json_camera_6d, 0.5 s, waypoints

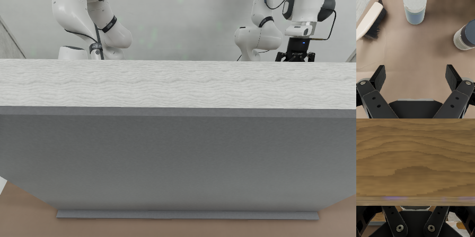R -323 126 651, -1 100 -1, -100 -1 -1, 77. L 477 -173 897, -1 91 42, -100 -1 0, 88. Camera 879, 1 -60 -80
{"right": {"position": [-0.323, 0.126, 0.651], "rotation": [0.006, -0.014, -1.000, -1.000, -0.006, -0.006], "gripper": 0.077}, "left": {"position": [0.477, -0.173, 0.897], "rotation": [-0.004, 0.424, -0.906, -1.000, -0.010, 0.000], "gripper": 0.088}}

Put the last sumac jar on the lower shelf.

{"right": {"position": [-0.322, 0.139, 0.649], "rotation": [0.007, -0.004, -1.000, -1.000, -0.011, -0.007], "gripper": 0.037}, "left": {"position": [0.477, -0.173, 0.898], "rotation": [-0.004, 0.424, -0.906, -1.000, -0.010, 0.000], "gripper": 0.088}}
